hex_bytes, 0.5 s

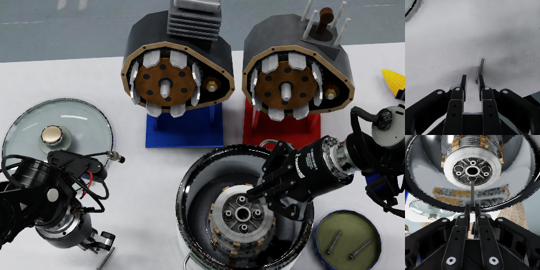R 88 722 266, -63 78 -4, 7 0 -100, 10. L -202 841 215, 9 100 -2, 95 -9 -31, 21. Camera 902, 0 89 46, 100 0 0

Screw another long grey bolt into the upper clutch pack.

7F97FF8008008017FFFFF7DD7C686590B7A9A56BF0
